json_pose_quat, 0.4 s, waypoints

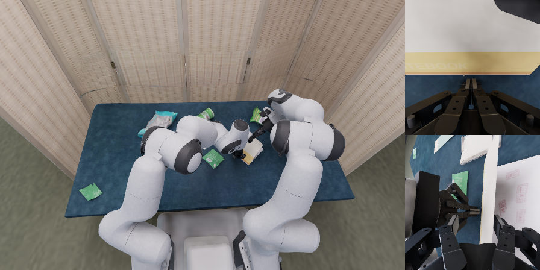R 525 -277 115, -23 70 -68, 56 -48 -68, 51. L 470 -196 22, 6 -6 -100, -72 -70 0, 1. Camera -150 39 1165, 56 -4 -83, -4 -100 2
{"right": {"position": [0.525, -0.277, 0.115], "rotation": [0.402, -0.859, -0.317, -0.016], "gripper": 0.051}, "left": {"position": [0.470, -0.196, 0.022], "rotation": [0.018, 0.920, -0.390, 0.038], "gripper": 0.001}}

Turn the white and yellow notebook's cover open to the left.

{"right": {"position": [0.534, -0.289, 0.105], "rotation": [0.396, -0.860, -0.322, -0.006]}, "left": {"gripper": 0.000}}
